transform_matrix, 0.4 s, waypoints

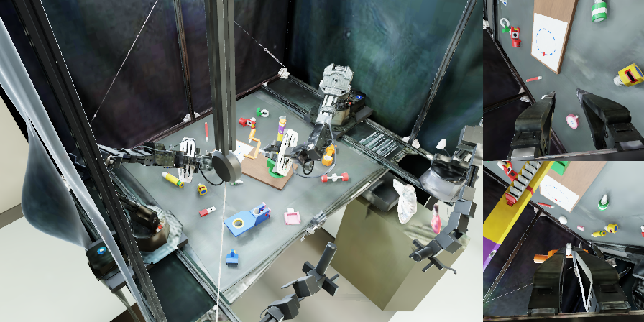R -71 24 183, 82 6 -57, -41 76 -51, 6. L 114 183 107, 26 -68 -68, -46 53 -71, 31. Camera -682 661 1017, 54 -46 -71, -66 -75 0
right matrix: -0.397 -0.409 0.821 -0.071 -0.648 0.759 0.065 0.024 -0.650 -0.506 -0.567 0.183; gripper: 0.006
left matrix: -0.850 -0.460 0.257 0.114 -0.496 0.534 -0.684 0.183 0.178 -0.709 -0.682 0.107; gripper: 0.031

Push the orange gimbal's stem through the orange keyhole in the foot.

right matrix: -0.393 -0.395 0.831 -0.069 -0.649 0.759 0.054 0.022 -0.652 -0.518 -0.554 0.181; gripper: 0.000
left matrix: -0.968 -0.242 0.064 0.082 -0.209 0.643 -0.737 0.171 0.138 -0.727 -0.673 0.091
